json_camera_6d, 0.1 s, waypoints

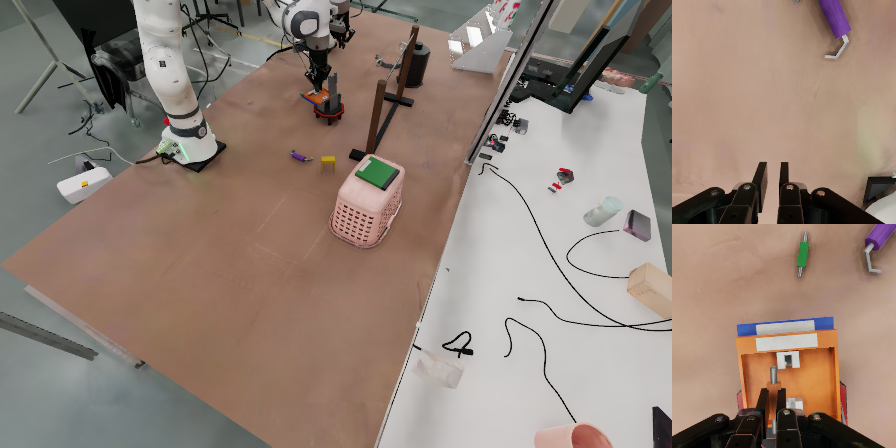R -76 -588 1326, -4 58 81, 72 -54 43, 11. L 29 -861 1474, 6 37 93, -90 -39 21, 14. Camera 871, 6 -58 -81
{"right": {"position": [-0.076, -0.588, 1.326], "rotation": [-0.688, -0.606, 0.400, 0.725, -0.541, 0.428], "gripper": 0.011}, "left": {"position": [0.029, -0.861, 1.474], "rotation": [-0.438, 0.846, -0.305, -0.897, -0.388, 0.213], "gripper": 0.014}}

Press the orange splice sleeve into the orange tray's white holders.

{"right": {"position": [-0.070, -0.591, 1.331], "rotation": [-0.713, -0.581, 0.392, 0.700, -0.560, 0.444], "gripper": 0.000}, "left": {"position": [0.029, -0.861, 1.474], "rotation": [-0.438, 0.845, -0.306, -0.897, -0.388, 0.213], "gripper": 0.014}}
